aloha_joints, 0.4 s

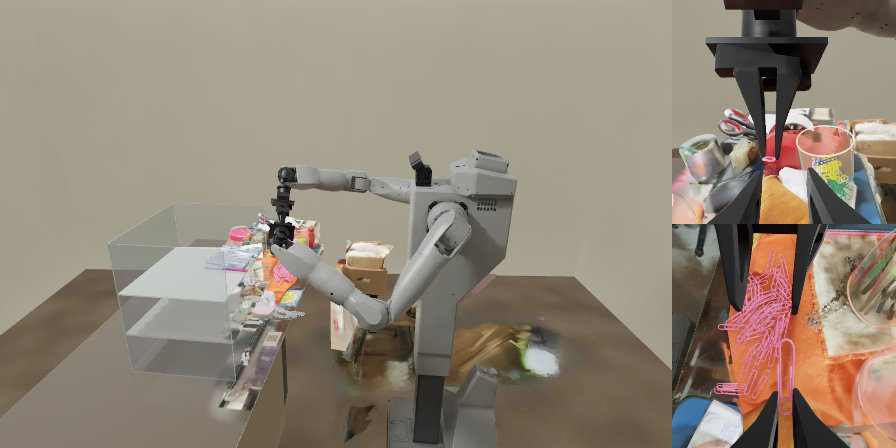R joints -91 -31 77 74 -28 -29 77, 695 14 206, 0 57 -82, 97 20 14, 9. L joints 39 23 -14 -89 30 22 68, 671 77 217, 15 -99 4, -98 -16 -15, 28. Torso joints -158. Base. Head 0 34. Camera 260 1782 851, 10 -93 -34, -99 -11 0
[0.678, 0.408, -0.238, -1.550, 0.521, 0.392, 1.180, 0.31, -1.591, -0.533, 1.347, 1.288, -0.489, -0.504, 1.349, 0.10, -0.158, 0.000, 0.000, 0.000, 0.000, 0.589]

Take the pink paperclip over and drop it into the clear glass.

[0.684, 0.395, -0.243, -1.539, 0.521, 0.392, 1.174, 0.30, -1.573, -0.564, 1.322, 1.322, -0.514, -0.505, 1.332, 0.06, -0.158, 0.000, 0.000, -0.001, 0.000, 0.587]
